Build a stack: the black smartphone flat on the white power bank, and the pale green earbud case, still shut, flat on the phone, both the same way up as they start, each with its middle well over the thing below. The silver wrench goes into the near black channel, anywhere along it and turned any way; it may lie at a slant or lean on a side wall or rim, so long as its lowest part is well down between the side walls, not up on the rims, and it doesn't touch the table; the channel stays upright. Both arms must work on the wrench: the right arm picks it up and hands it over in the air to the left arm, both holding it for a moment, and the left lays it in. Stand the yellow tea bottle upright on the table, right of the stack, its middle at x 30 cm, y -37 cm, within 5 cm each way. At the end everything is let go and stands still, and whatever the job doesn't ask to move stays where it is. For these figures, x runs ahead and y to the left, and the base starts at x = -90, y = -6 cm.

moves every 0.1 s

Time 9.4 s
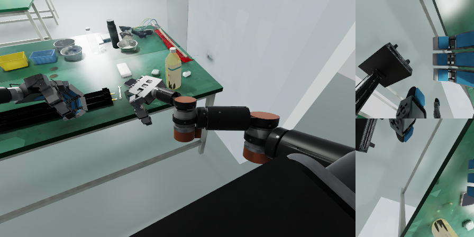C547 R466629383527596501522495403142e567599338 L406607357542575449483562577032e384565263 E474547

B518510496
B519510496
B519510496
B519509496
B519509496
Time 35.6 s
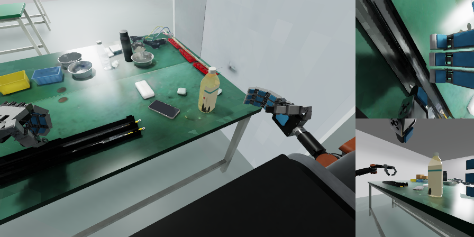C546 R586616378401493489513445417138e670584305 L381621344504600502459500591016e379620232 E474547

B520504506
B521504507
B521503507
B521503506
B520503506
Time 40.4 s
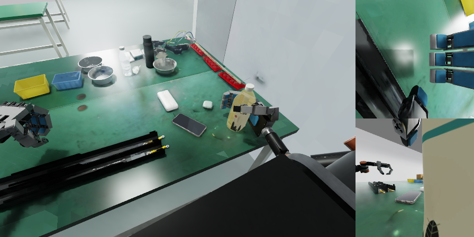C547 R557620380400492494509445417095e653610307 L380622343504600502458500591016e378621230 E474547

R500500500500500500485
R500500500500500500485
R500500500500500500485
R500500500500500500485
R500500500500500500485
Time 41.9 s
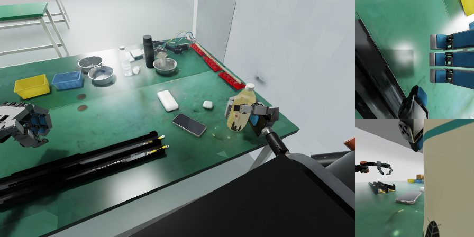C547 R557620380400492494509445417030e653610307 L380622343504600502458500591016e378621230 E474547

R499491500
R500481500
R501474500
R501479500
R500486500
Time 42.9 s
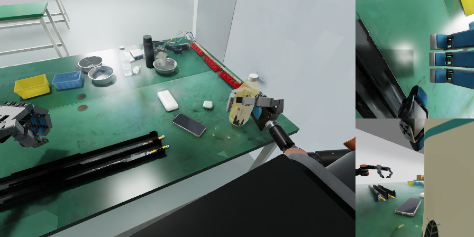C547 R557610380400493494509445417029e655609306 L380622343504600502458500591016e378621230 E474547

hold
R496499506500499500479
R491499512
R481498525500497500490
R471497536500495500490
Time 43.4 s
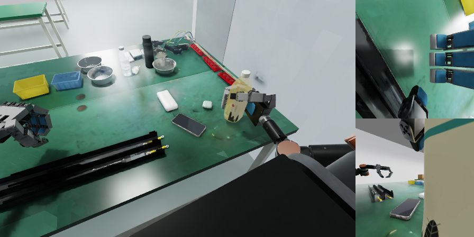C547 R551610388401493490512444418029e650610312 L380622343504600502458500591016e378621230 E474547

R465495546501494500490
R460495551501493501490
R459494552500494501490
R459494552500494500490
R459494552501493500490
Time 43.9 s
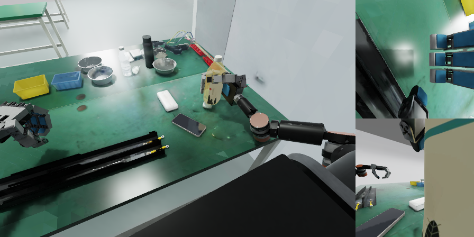C547 R529609415403492478523444420028e631611330 L380622343504600502458500591016e378621230 E474547

R459495552501493500490
R462496548501494500490
R464497544501495499490
R473505533501496499490
R481512522501497499490
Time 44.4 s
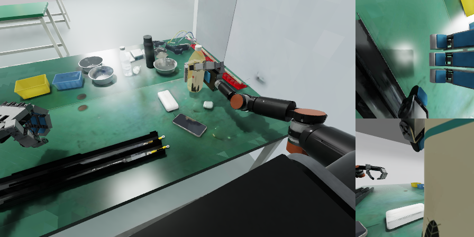C547 R512609437406491468531445423028e607604345 L380622343504600502458500591016e378621230 E474547

R490522511
R496527503
R498523500
R498516499
R499507499
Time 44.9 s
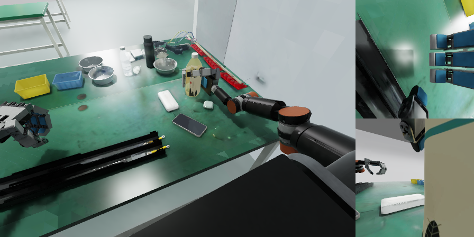C547 R510619438406493467531445423028e597603346 L380622343504600502458500591016e378621230 E474547

R499502500
R500501500
hold
hold
R500500500500500500540
R500500500500500500540
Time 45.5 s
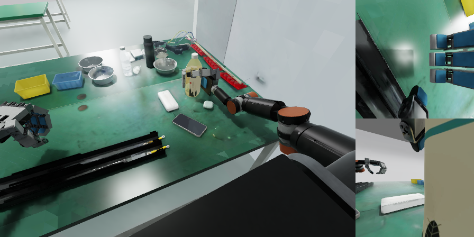C547 R510620438406493467531445423041e596603345 L380622343504600502458500591016e378621230 E474547

R500500500500500500540
R500500500500500500540
R500500500500500500540
R500500500500500500532
R500500500500500500517
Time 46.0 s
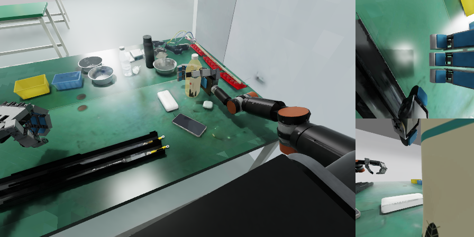C547 R510620438406493467531445423107e597603346 L380622343504600502458500591016e378621230 E474547

R500500500500500500507
hold
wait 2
R508500501
R516500502
R531496501500502500500
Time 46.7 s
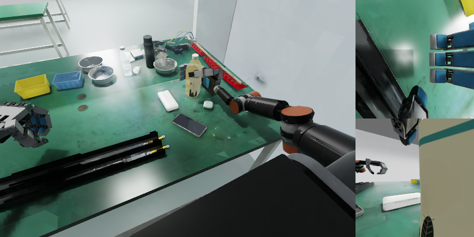C547 R515619439406493467531445422110e602603345 L380622342504600502458500591016e378621230 E474547

R543492499500504500500
R549484496500506501500
R548480492500508500500
R541484486500509497500
R534489482501508495500
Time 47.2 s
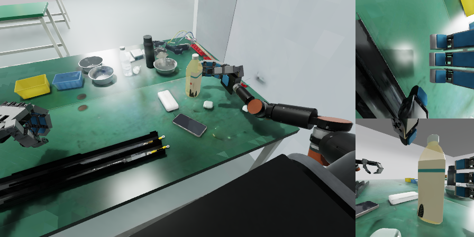C547 R538612434402498480517445418111e627607337 L380622343504600502458500591016e378621230 E474547

R525497476502507491500
R517504472503507486500
R510509466503507483500
R505513462503508480500
R501515460502508477500
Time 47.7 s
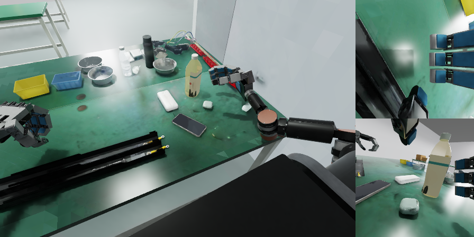C547 R544616417406533496486451414111e638610328 L380622343504600502458500591016e378621230 E474547

R498516458501508475500
R492516459501507475500
R486517462500507474500
R477516465499508473500e451525503
R471515467499508472500e434525504
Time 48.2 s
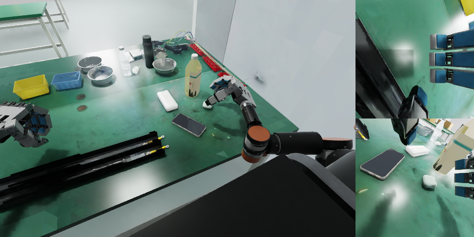C547 R538626397437577510450469419111e622617326 L380622343504600502458500591016e378621230 E474547

R458517468497509469500
R448518469495510465500
R445515472494509467500
R448513475493508470500
R463508482495505479500
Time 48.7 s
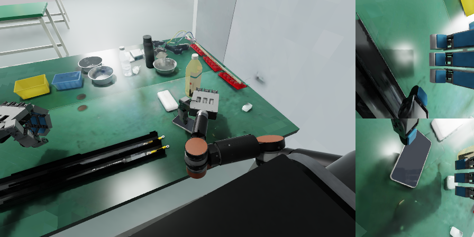C547 R515636383495600506427500431112e574616327 L379622342504600502458500591016e378621230 E474547

R476503489497503488500
R490502496498502494500
R497499499
hold
hold
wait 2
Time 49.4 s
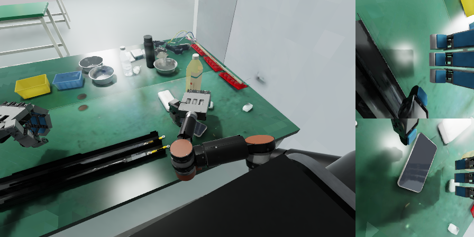C547 R511637381503600504426505433112e565613323 L380622343504600502458500591016e378621230 E474547

R500507500500502500473
R500513500501503500472
R500520499500505500505
R501525499500507500500
R500520499500504500500
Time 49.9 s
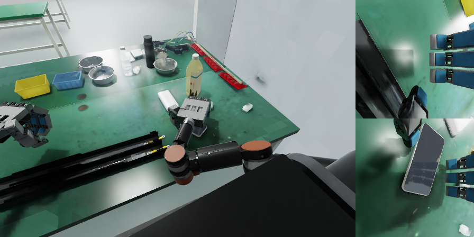C547 R511646381503600504420505440082e562614319 L380622343504600502458500591016e378621230 E474547

R500514499e497498500
R500509500e499497504
R500504501
hold
hold
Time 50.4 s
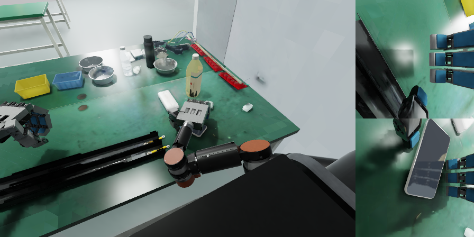C547 R511649381502600504420504440082e561614319 L380622343504600502458500591016e378621230 E474547

hold
hold
R501501500500500499473
R501501500500500499473
R500500499
R500498499
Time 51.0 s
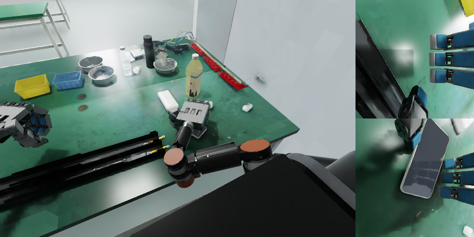C547 R511648380503600504420505440059e561614319 L380622343504600502458500591016e378621230 E474547

R500498499
hold
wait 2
R500495500
R500490500
R500481500
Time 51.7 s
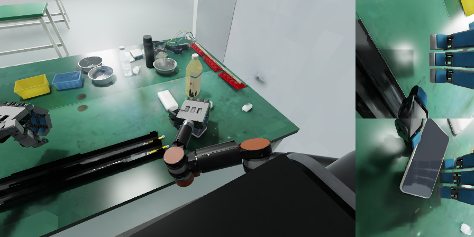C547 R511645380504600504420505440059e561613320 L380622343504600502458500591016e378621230 E474547

R500474500
R500479501
R500486501e498491509
R500493500e498493506
R499497501
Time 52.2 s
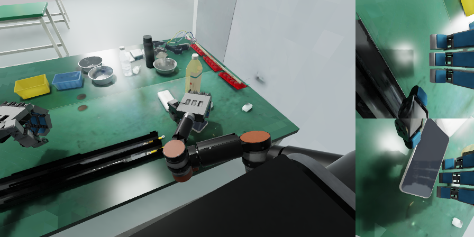C547 R511637380503600504420505440059e561609325 L380622343504600502458500591016e378621230 E474547

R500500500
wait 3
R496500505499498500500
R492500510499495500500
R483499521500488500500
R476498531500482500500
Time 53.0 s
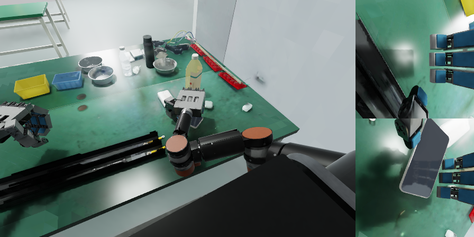C547 R505637387503600503430504429059e564608329 L380622343504600502458500591016e378621230 E474547

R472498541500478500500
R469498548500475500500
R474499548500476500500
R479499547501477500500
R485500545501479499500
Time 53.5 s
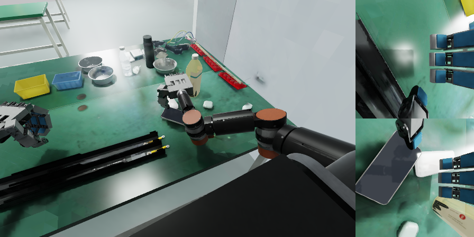C547 R489637410500600504469504405056e576602342 L380622343504600502458500591016e378621230 E474547

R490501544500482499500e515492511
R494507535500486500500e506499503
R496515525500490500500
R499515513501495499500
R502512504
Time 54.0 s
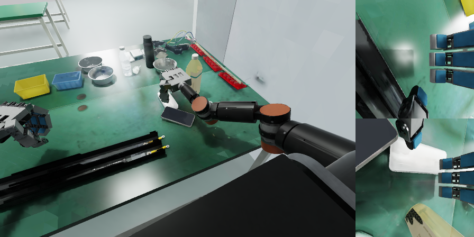C547 R486642424500600505488505401056e579600344 L380622343504600502458500591016e378621230 E474547

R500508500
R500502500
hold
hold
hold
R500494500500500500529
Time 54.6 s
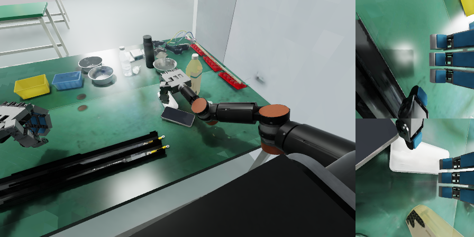C547 R486643424500600505488505401063e578600344 L380622343504600502458500591016e378621230 E474547

R500488500500500500529
R503481491500505500513
R507476482499510500500
R508486469499515502500e492517485
R511497463500519501500e482523476
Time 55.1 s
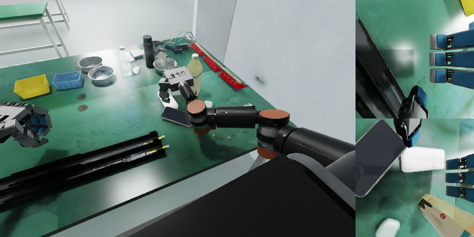C547 R491634415502600506469506405082e576603340 L380622343504600502458500591016e378621230 E474547

R512503456498521501500
R513501453499523501500
R513500455500522501500
R511500457500521500500
R508501470499514500500
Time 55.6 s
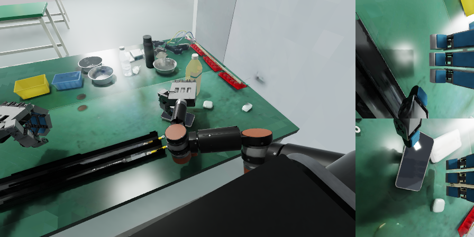C547 R499635393503600504434505425083e561608326 L380622343504600502458500591016e378621230 E474547

R503500481499508500500
R502500492500504500500
R499500498
hold
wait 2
R500505500
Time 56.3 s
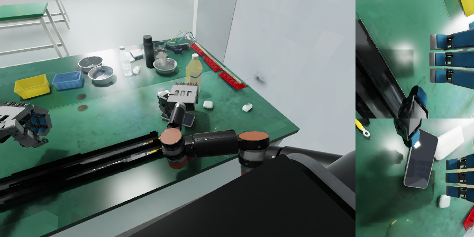C547 R499635390503600504430504428083e558608323 L380622343504600502458500591016e378621230 E474547

R499510500
R499517499
R499523499
R499522499
R499520499e497499498
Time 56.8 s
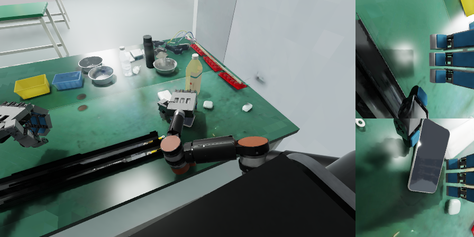C547 R498645390502600503430504428083e558611320 L380622343504600502458500591016e378621230 E474547

R500514500e498497501
R501507501
R499504495
R498501490
R497500486
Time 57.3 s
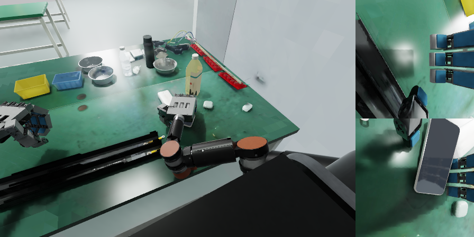C547 R498648387503600504430505428084e557611319 L380622343504600502458500591016e378621230 E474547

R497500483
R497500485e497496501
R497500488e496495503
R498498495
hold
